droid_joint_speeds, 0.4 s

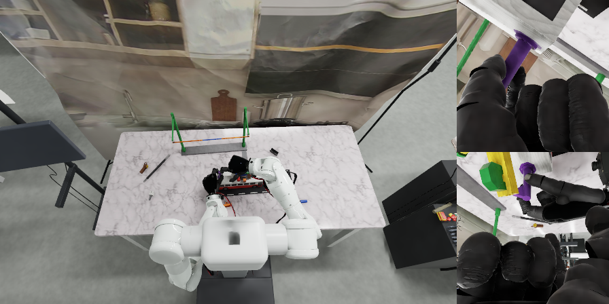R joints -74 -69 67 -111 -45 -37 47, 378 21 235, -36 45 -81, -72 -69 -7, 47, tips -11 -132 203, -15 -178 194, -12 -132 120, 20 -127 119, 24 -145 107. L joints 108 -91 -68 -95 58 18 34, 446 64 130, 72 -67 -19, 68 73 2, 12, tips -6 147 204, -2 161 189, -15 134 118, 3 130 110, 11 131 104. Camera -185 2 1382, 52 1 -85, -2 -100 -2

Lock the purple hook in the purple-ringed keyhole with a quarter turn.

[0.00, 0.00, 0.00, 0.00, 0.00, 0.00, 0.00, 0.49, 0.000, 0.000, 0.000, 0.000, 0.000, 0.000, 0.000, 0.000, 0.000, 0.000, 0.000, 0.000, 0.000, 0.000, 0.000, 0.00, 0.00, 0.00, 0.01, 0.00, 0.00, 0.01, 0.71, -0.017, -0.018, 0.010, -0.009, 0.016, 0.010, 0.000, 0.000, 0.000, 0.000, 0.000, 0.000, 0.000, 0.000, 0.000]
